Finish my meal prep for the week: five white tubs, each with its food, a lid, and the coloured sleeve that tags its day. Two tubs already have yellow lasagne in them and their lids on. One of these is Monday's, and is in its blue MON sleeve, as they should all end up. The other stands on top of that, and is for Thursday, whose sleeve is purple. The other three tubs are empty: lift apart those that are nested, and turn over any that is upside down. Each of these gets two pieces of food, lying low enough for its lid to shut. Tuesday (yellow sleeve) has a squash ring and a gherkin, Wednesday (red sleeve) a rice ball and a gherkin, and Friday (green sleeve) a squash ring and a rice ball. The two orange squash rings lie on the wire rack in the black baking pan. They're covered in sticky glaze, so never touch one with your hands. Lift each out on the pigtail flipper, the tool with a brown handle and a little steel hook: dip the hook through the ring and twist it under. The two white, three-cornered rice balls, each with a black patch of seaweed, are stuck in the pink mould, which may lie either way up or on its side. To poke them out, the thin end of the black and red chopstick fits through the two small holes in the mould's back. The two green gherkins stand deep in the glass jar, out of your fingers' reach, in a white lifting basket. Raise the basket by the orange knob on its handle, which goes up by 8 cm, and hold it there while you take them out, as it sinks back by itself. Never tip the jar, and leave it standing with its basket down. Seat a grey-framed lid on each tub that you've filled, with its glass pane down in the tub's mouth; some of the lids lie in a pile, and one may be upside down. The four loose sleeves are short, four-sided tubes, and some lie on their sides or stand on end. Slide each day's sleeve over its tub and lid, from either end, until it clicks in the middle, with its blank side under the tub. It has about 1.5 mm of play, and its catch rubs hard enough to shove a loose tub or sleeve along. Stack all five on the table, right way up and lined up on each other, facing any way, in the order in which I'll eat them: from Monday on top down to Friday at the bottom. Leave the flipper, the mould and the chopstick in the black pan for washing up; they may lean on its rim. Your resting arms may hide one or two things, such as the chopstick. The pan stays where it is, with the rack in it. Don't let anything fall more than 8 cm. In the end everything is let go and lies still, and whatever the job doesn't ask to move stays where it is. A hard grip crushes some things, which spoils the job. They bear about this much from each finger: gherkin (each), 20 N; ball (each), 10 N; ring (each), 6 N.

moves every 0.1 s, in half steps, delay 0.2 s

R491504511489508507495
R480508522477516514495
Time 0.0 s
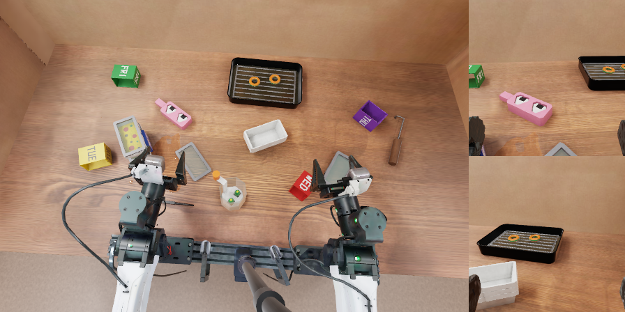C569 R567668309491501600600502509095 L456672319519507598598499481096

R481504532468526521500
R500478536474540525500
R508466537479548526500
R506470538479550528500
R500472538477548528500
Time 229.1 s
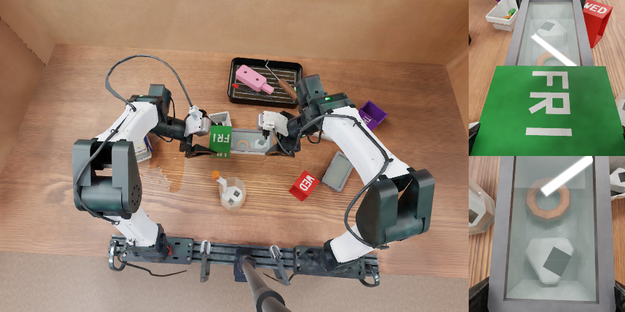C569 R527681327444583504507500600070 L490682330588546493491500400081

L500508500
L500508500
L498508500
L498508500
L498508500
L498508500
L498508500
L498506500
L500506500
L498506500
L498506500
L498506500
L504506500
L510506501
R500500502 L514504499
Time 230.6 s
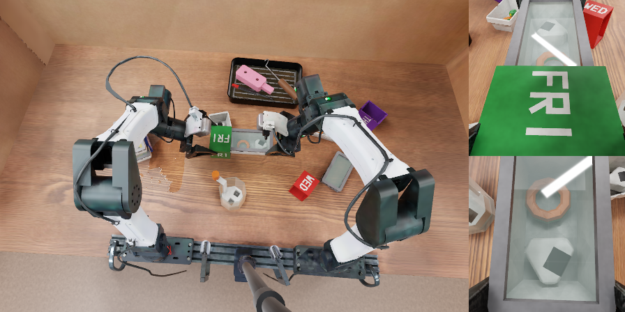C569 R527681327444583504507500600070 L491682330589546493492501400081

R500500502500498504490 L516498496498500500490
R498500502501498506490 L516494496496500498490
R496502502501496508490 L516490496496502496490
R494504501501496510490 L512488497
R496504500499498508490 L510488499
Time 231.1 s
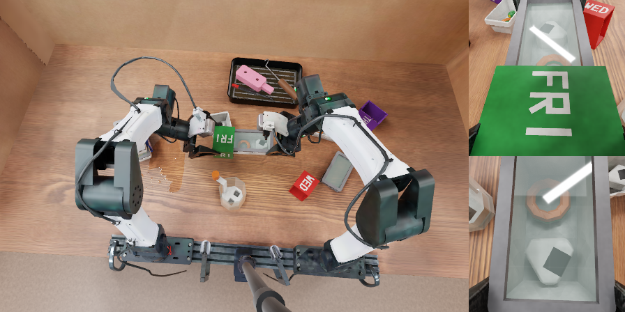C569 R527681327445583504506499600070 L493683330589546492490502400081

R498502500499498506490 L508490501
L506490501
L506490501
L506490501
L506490501
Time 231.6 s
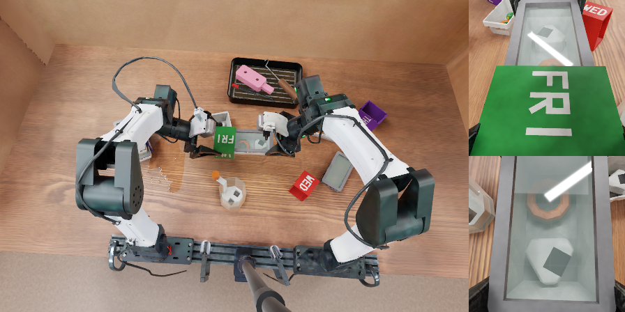C569 R527681327443582504505498600070 L494682330589545492490502401081

L504492502
L504492502
L502492504
L500494504
L498494504
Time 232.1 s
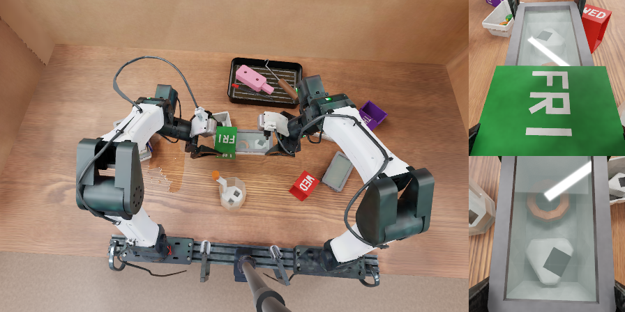C569 R526681327441581503504499600070 L495682330589545491489501401081

L498496504
L498496504
R500504500 L498496504
R502504500 L498496502
R502504500 L498498502
R502504500
R502504500
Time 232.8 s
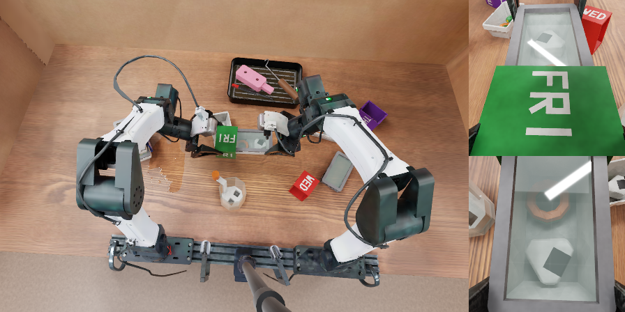C569 R526681328441580504504499600070 L495682330589545491489501401081

R502506500 L506498501502500496490
R502506502500500500490 L514498501
R502506502500498502490 L520498496499502494490
R502508498 L525500491497502492490
R500508496 L527500489497502492490
R497506494 L529500485497502494490
R495504492 L530498481495504494490
R493504489498496504490 L532496479495504494490
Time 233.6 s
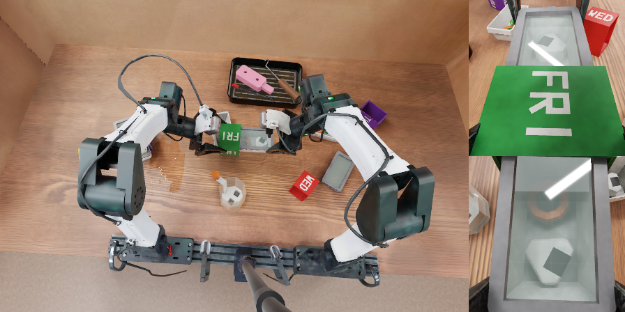C569 R528682329441580506506497600070 L498682332589544493490503401081

R491502489498496504490 L534494479497504494490
R493500489498496504490 L532494477497504494490
R491498491498496504490 L530490479
R491494491498496504490 L530488479
R489494491 L532488479500502498490
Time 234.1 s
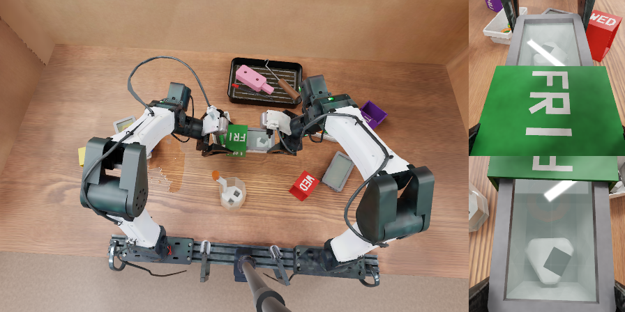C569 R528683329441581506506498600070 L503683331589544491489502401081

R489492489 L532486479
R489492491498496502490 L530486479
R489490493 L528488481500500500490
R489490495502498500490 L524488483
R489490495 L522488484
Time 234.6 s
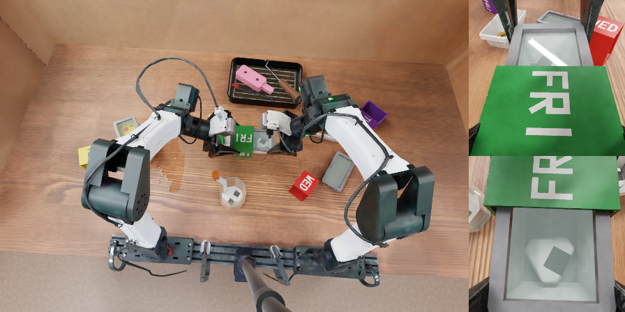C569 R528683329441581505507499600070 L508683330589544491490501401081

R491490495502498498490 L521488486
R493490495 L519488488
R494488499504500496490 L513488489504500502490
R496488498 L507486491
R498488500 L505486491
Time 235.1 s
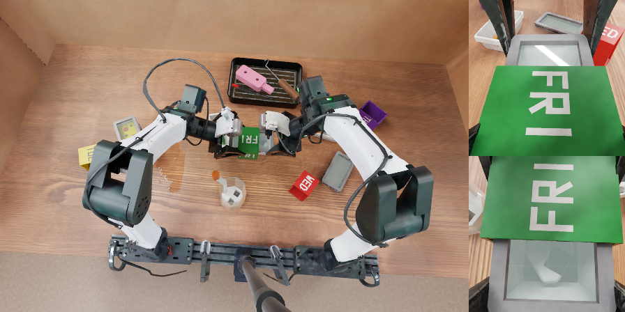C569 R527683328441581504506500600070 L511683329589545491490498400081

R500488502 L503486494506500499490
R502488504 L502486496506500499490
R502490504 L502490496
R502496504 L502494498
R504500504
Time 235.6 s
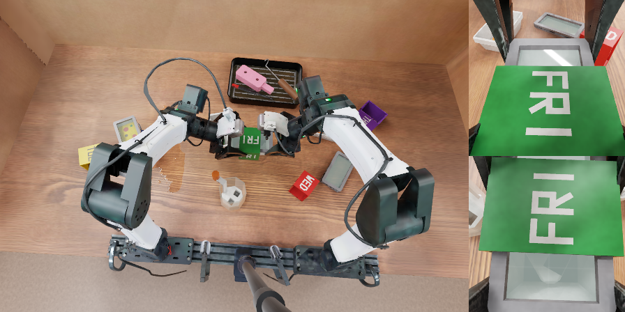C569 R526681327442581504506499600070 L512682328588546491491499400081

R504502504
R504502504
R504500504
R504500504
R502502504
R502502504
R502500504
R502502504
R502500504
R502502502 L500500498500500500515
L500500498500500500515
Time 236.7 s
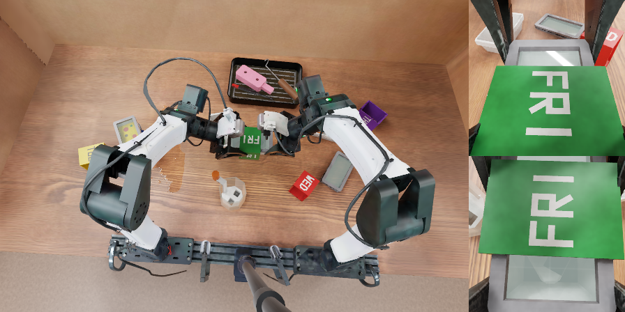C569 R526681327442581504506499600070 L512681328588546492490501400081

L500500498500500500513
R507502505 L498506498
R509502507498506498490 L496510500
R509500507498506498490 L496510500
R507500505 L484504502
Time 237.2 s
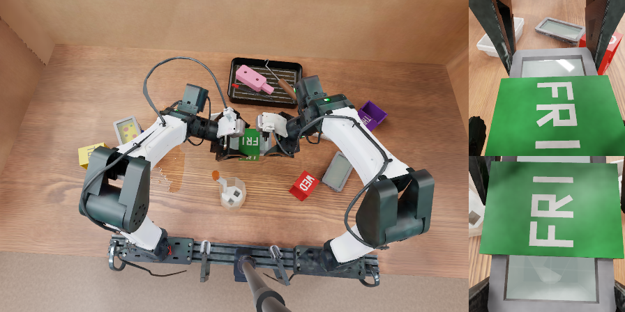C569 R526681326442581503503498600070 L512680328589545492490503401094

R505500506 L472500505
R502500504 L463488508
R502500504 L456476519506498497500
L454464525512500497500
R502500504 L454456525516502496500
L444454524518490496500
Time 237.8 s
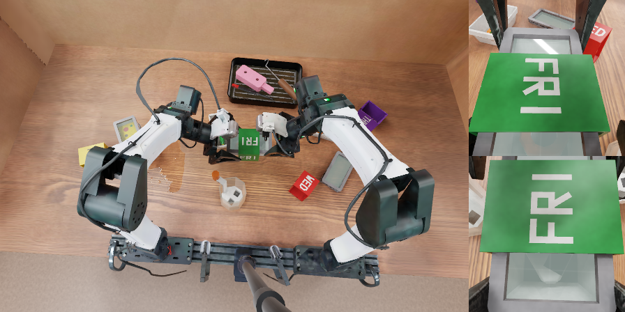C569 R526681327443582503504499600070 L505681326588547489491493401094

L434458523518478496500
R505508506498516500490 L433466513510466499500
R505514510498532500490 L438484504500458502500
R509520507496546500490 L443500498488452503500
R515524490490552499490 L440508498482446506500
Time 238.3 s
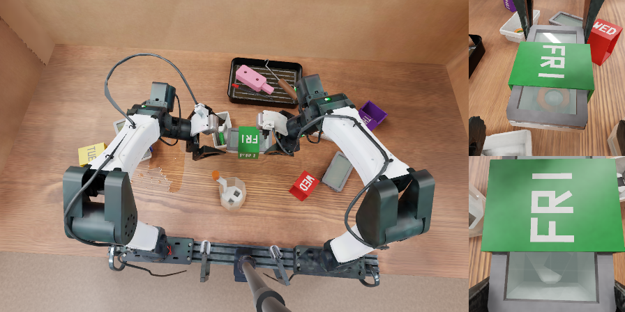C569 R526681330442581510511496599070 L494673329589545507505504400094

R513520491490556499490 L438512500480442506500
R513518493492556499490 L436514502479440506500
R513522493490558499490 L434516505479440506500
R511524491490556499490 L432516507479438506500
R512524495492558499490 L430516507480438506500
